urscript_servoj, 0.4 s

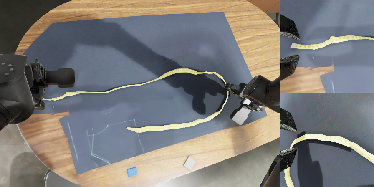R joints -85 -21 -165 -76 -24 17 -19, 407 -550 23, 38 -25 -89, 56 83 0, 37. L joints -25 47 -55 -92 -21 34 -61, 375 267 24, 0 -12 -99, -100 -3 0, 35. Camera 146 195 848, 27 -32 -91, -10 -95 31
servoj([-1.4827, -0.3604, -2.8727, -1.3321, -0.4217, 0.2957, -0.3285]) # right
rq_move(156) # right
servoj([-0.4371, 0.8218, -0.9534, -1.6079, -0.3611, 0.5951, -1.0589]) # left
rq_move(160) # left

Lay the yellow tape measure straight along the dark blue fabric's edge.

servoj([-1.4364, -0.3310, -2.8495, -1.2838, -0.4717, 0.2696, -0.3456]) # right
rq_move(158) # right
servoj([-0.4351, 0.8063, -0.9538, -1.5754, -0.3627, 0.5785, -1.0414]) # left
